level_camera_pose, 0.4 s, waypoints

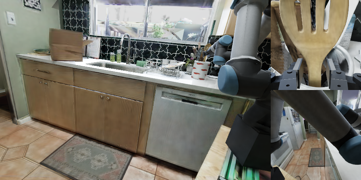R 652 33 1213, 11 42 90, 99 -2 -12, 29. Camera 263, 3 33 94, 100 -10 0
R663508553511542590599498488029

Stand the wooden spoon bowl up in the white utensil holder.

R663510553511542590599498488000
